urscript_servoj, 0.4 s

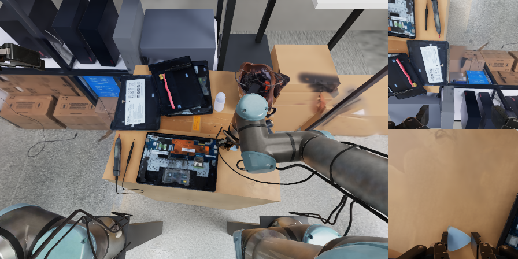R joints 94 -88 143 -144 -90 -11, 330 -148 13, 0 0 -100, -26 97 0, 36. L joints 73 -127 112 -103 -81 -16, 375 372 420, 48 2 -88, -1 100 2, 88. Camera 76 0 759, 40 0 -92, 0 -100 0
servoj([1.6462, -1.5445, 2.4888, -2.5161, -1.5728, -0.1852]) # right
rq_move(151) # right
servoj([1.2701, -2.2108, 1.9635, -1.8016, -1.4077, -0.2723]) # left
rq_move(0) # left

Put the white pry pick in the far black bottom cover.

servoj([1.6468, -1.5762, 2.4770, -2.4723, -1.5728, -0.1846]) # right
rq_move(188) # right
